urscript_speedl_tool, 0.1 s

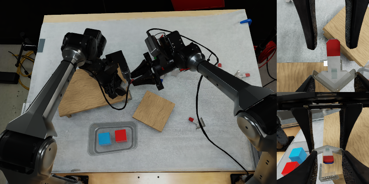R -26 697 313, -91 25 -34, -26 31 91, 29. L -75 713 291, 50 85 -14, 28 -31 -91, 44. Camera 837, -2 93 36, 100 2 0

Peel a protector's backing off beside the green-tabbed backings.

speedl(in_tool([-0.004, -0.004, 0.015, 0.00, 0.00, 0.00]), a=5) # right
rq_move(181) # right
speedl(in_tool([0.000, 0.000, 0.000, 0.00, 0.00, 0.00]), a=5) # left
rq_move(255) # left
